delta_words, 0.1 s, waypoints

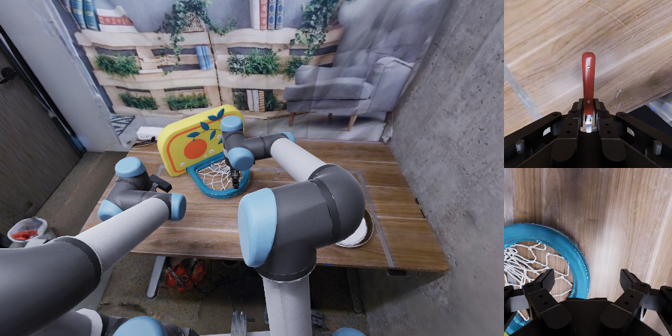R -65 767 644, 0 100 -1, 7 -1 -100, 85. L -361 800 475, 0 100 0, 85 0 -53, 13. Camera 907, 0 73 68, 100 0 0

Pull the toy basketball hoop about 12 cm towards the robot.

R left 66 down 46 away 3 cw 5 L right 0 tipaway 0 close 13
